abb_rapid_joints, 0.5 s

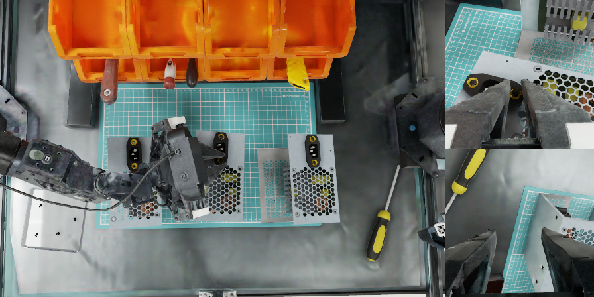R joints 66 -34 38 -16 70 -37, -193 -319 232, -15 34 -93, -25 90 37, 39. L joints -22 5 27 74 32 -92, -77 -6 168, 24 -77 -60, -97 -24 -7, 9. Camera -161 1 806, 16 -2 -99, -2 -100 2
T_ROB_R: MoveAbsJ [65.5,-34.2,38.2,-16.2,70.0,-36.7], vmax, fine, tool0;
T_ROB_R: g_MoveTo 39.4;
T_ROB_L: MoveAbsJ [-22.0,5.4,27.2,73.7,32.1,-91.6], vmax, fine, tool0;
T_ROB_L: g_MoveTo 9.1;

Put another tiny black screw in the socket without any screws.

T_ROB_R: g_MoveTo 39.6;
T_ROB_L: MoveAbsJ [-22.7,3.5,27.2,71.4,33.3,-89.1], vmax, fine, tool0;
T_ROB_L: g_MoveTo 12.9;
